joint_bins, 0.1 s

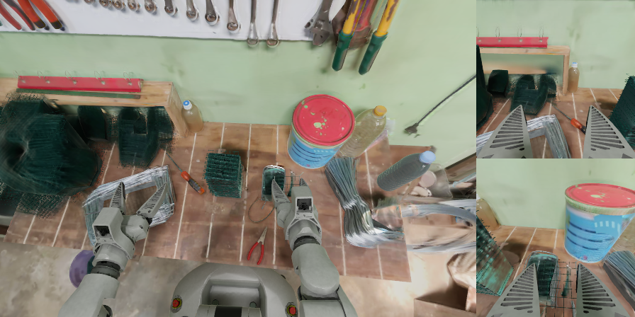R joints -51 1 -3 -78 0 -61 1, 549 -183 128, 77 6 -63, 7 -100 0, 74. L joints 68 0 0 -102 1 55 1, 514 241 181, 90 3 -44, 2 -100 -1, 119. Base. Camera 322 -85 857, 39 7 -92, 4 -100 -6

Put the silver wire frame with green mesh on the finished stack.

131 130 128 135 127 132 126 149 128 128 128 128 128 128 128 252 128 128 128
